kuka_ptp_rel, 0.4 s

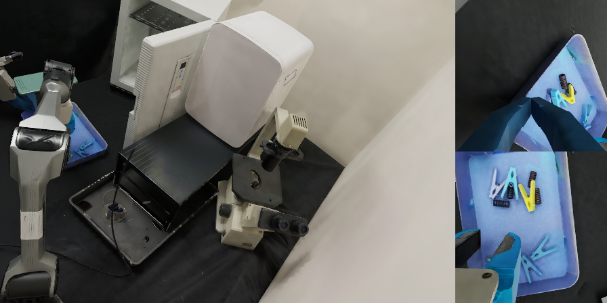R joints 51 120 -109 5 63 111, 317 116 65, 11 26 -96, 96 -29 3, 37. L joints 29 87 -48 -43 55 146, 329 276 47, 46 -37 -81, 53 -61 59, 0. Camera -109 -565 900, 71 23 -67, 57 -75 35

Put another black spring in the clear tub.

R: PTP_REL {A1 0.76, A2 5.89, A3 -8.92, A4 -0.60, A5 3.13, A6 2.89}
R: GRIP(37.2)
